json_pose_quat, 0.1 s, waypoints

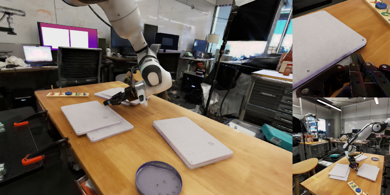R 482 103 24, -66 61 -43, 67 74 1, 2. Camera 107 -541 333, 67 66 -34, 72 -69 8
{"arm": {"position": [0.482, 0.103, 0.024], "rotation": [0.495, -0.303, -0.790, -0.197], "gripper": 0.002}}

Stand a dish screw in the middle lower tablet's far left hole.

{"arm": {"rotation": [0.492, -0.309, -0.791, -0.192], "gripper": 0.029}}
